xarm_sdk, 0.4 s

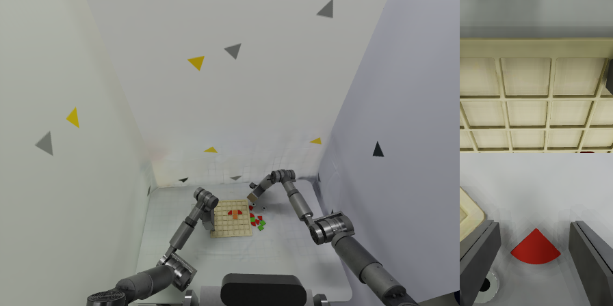R 676 -40 32, 22 28 -93, 78 -62 0, 38. L 511 177 18, 2 -14 -99, 99 10 0, 80. Camera -55 51 1262, 64 3 -76, 4 -100 -1
right.set_servo_cartesian([676.1, -40.3, 31.6, -179.9, -21.1, 51.5])
right.set_gripper_position(403)
left.set_servo_cartesian([511.4, 177.5, 18.2, 179.9, 7.9, 95.9])
left.set_gripper_position(849)

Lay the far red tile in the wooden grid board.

right.set_servo_cartesian([678.2, -41.4, 34.8, -180.7, -21.4, 51.7])
right.set_gripper_position(407)
left.set_gripper_position(850)
